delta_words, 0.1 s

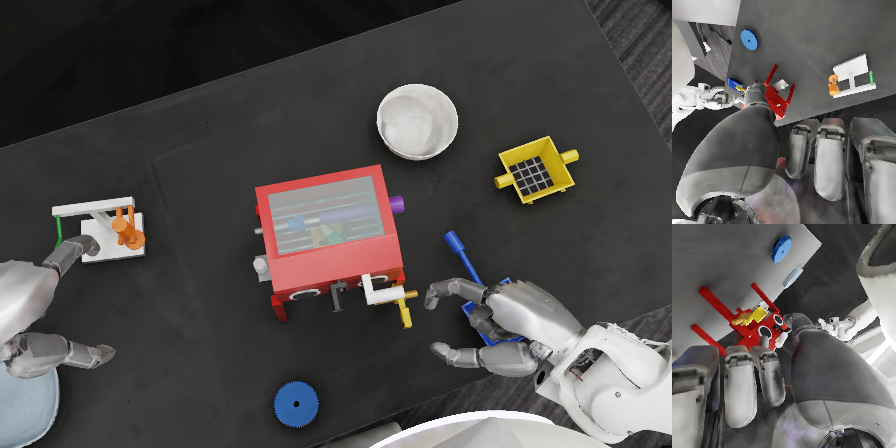R 125 821 132, -85 53 -6, 7 0 -100, 41, tips -53 -70 200, -50 -118 200, -24 -75 100, -4 -78 94, 14 -85 84. L -263 683 128, 20 98 6, -26 0 97, 96, tips -63 45 199, -65 159 197, -22 76 100, -2 78 94, 15 87 84. Camera 964, 0 95 31, 100 0 0

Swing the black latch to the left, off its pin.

R right 4 up 5 away 2 tipaway 0 close 1i500500500 L right 0 tipaway 0
